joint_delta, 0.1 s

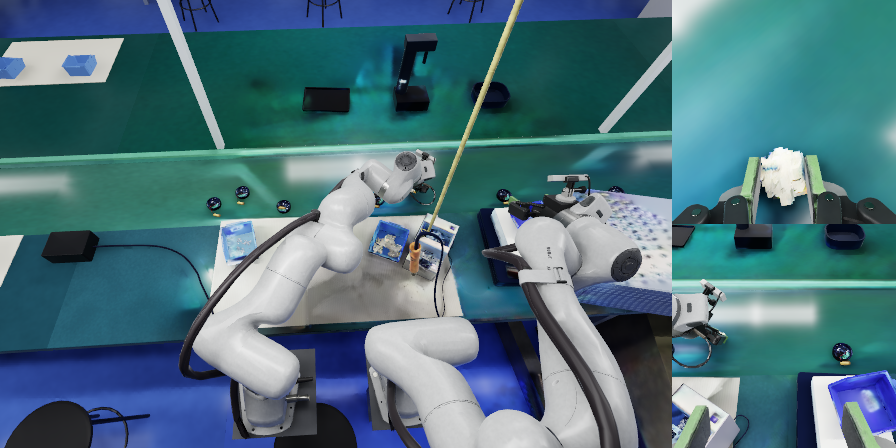R joints 3 -57 -57 -152 -1 154 -53, 352 -547 390, 84 1 -55, 1 -100 0, 86. L joints -31 75 -16 -49 23 149 -7, 693 -364 10, 36 -29 -89, -63 -78 0, 31. Camera -178 6 1176, 52 -3 -85, -6 -100 0

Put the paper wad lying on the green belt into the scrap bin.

L518371510329505528456469
